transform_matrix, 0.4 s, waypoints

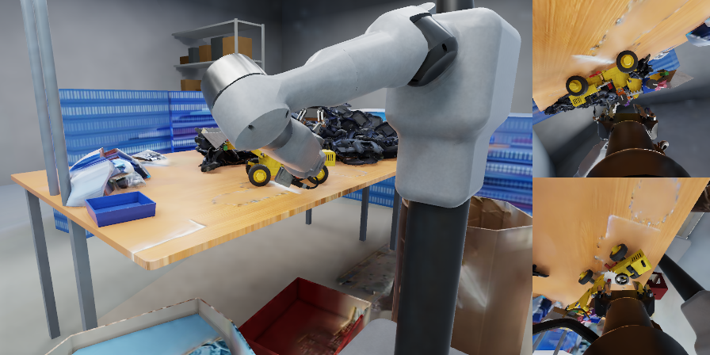R 485 -138 147, -10 49 -86, -97 -22 -1, 63. L 454 32 160, 77 -64 1, 58 71 41, 52. Camera -249 853 295, 67 -71 -23, -73 -68 0
right matrix: 0.198 -0.975 -0.105 0.485 -0.841 -0.224 0.493 -0.138 -0.504 -0.009 -0.864 0.147; gripper: 0.063
left matrix: 0.266 0.578 0.772 0.454 0.311 0.706 -0.636 0.032 -0.913 0.409 0.008 0.160; gripper: 0.052

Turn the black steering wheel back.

right matrix: 0.215 -0.969 -0.124 0.480 -0.840 -0.248 0.484 -0.124 -0.499 0.000 -0.867 0.121; gripper: 0.064
left matrix: 0.263 0.580 0.771 0.453 0.309 0.706 -0.637 0.032 -0.914 0.406 0.006 0.160; gripper: 0.053
